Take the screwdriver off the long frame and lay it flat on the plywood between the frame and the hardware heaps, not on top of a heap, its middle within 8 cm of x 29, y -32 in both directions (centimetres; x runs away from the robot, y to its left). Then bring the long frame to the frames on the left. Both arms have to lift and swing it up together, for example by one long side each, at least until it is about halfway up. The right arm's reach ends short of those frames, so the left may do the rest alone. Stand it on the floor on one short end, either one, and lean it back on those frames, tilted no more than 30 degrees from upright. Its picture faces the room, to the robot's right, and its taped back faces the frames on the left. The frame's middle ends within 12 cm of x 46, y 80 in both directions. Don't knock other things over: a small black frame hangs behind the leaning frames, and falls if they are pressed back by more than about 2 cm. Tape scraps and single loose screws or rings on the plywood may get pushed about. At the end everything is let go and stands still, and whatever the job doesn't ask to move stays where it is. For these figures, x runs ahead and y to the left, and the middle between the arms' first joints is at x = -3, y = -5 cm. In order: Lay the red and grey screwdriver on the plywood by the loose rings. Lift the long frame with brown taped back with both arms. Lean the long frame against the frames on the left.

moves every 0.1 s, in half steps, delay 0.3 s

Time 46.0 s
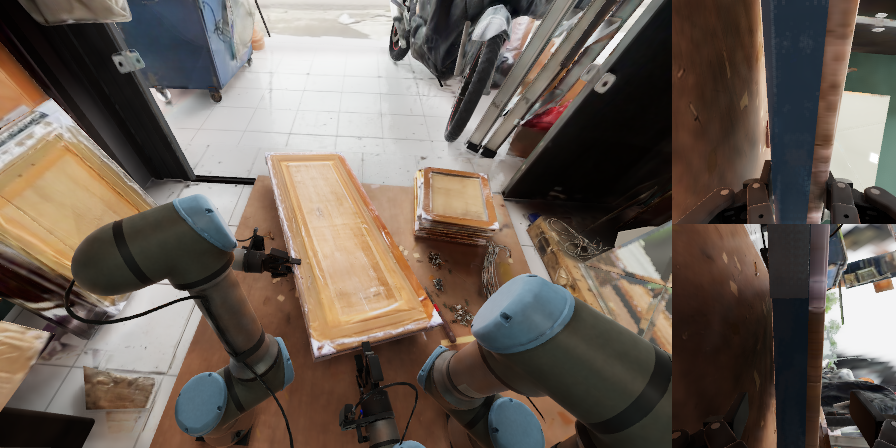C551 R514705305480509598516402512087 L468705368599511496511401511042

R498500508
R499500506
R499500506
R499502506
R499502506
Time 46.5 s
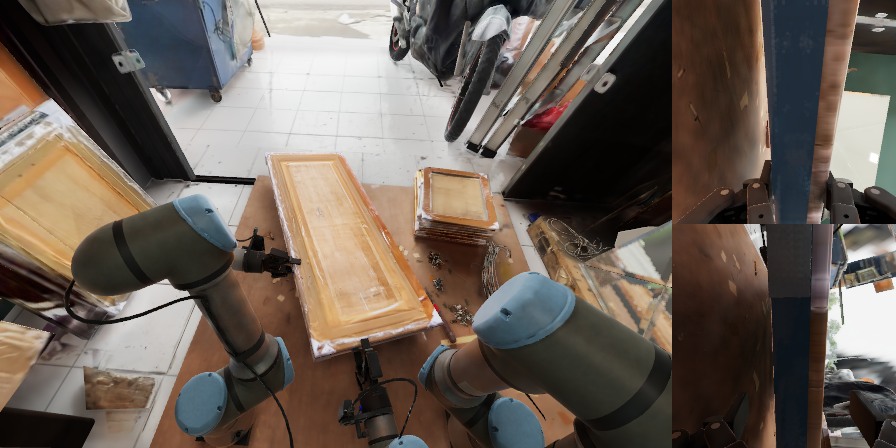C551 R514705307480509598516402512087 L468705368599511496511401511042

R499502506
R499500506
R501500507
R501500507
R499500506
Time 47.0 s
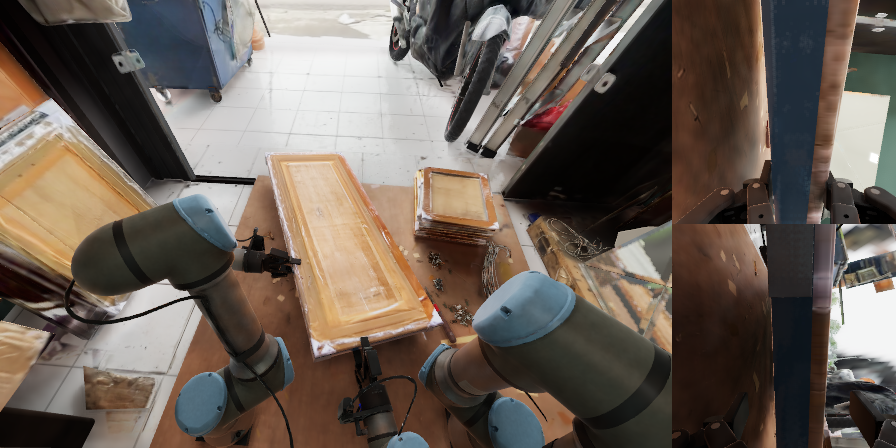C551 R513705308480509598516402512087 L468705368599511496511401511042

R499500506
R499500506
hold
hold
hold
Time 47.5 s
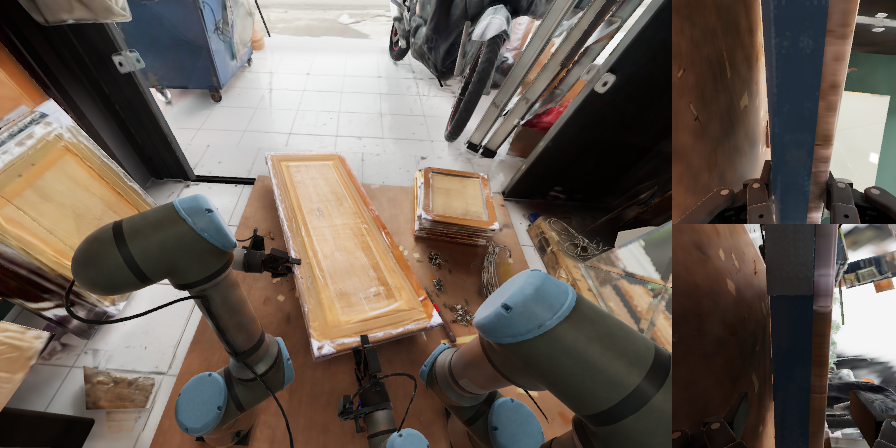C551 R513705309480509598516402512087 L468705368599511496511401511042

hold
R500500500500500500460
R500500500500500500460
R500500500500500500460
R500500500500500500460
